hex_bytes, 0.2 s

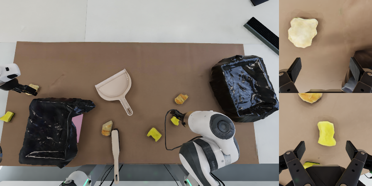R 243 676 -48, 0 100 0, 83 0 -55, 88. L -631 680 97, -5 97 -26, 98 0 -19, 88. Camera 761, 2 99 14, 100 -2 0

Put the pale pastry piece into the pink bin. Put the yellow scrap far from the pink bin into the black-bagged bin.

80480690680080080000085276D8138328C78DA000
